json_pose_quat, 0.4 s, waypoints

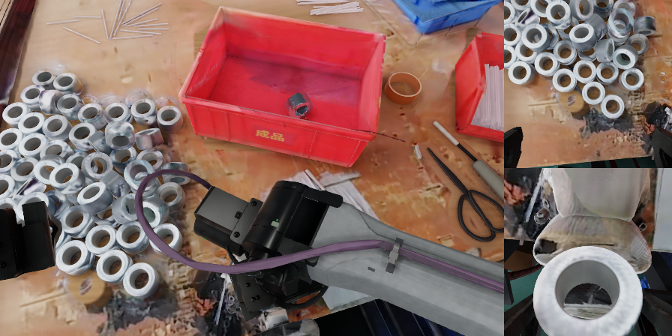R 170 -9 159, -12 4 -99, 16 -98 -6, 61. L 273 289 311, 46 -1 -89, -1 -100 1, 90. Camera 100 37 702, 46 -9 -88, -20 -98 0
{"right": {"position": [0.170, -0.009, 0.159], "rotation": [0.025, -0.994, -0.084, 0.058], "gripper": 0.061}, "left": {"position": [0.273, 0.289, 0.311], "rotation": [0.004, 0.971, -0.004, 0.238], "gripper": 0.090}}

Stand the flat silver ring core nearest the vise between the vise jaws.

{"right": {"position": [0.151, -0.015, 0.169], "rotation": [0.004, -0.996, -0.043, 0.076], "gripper": 0.020}}
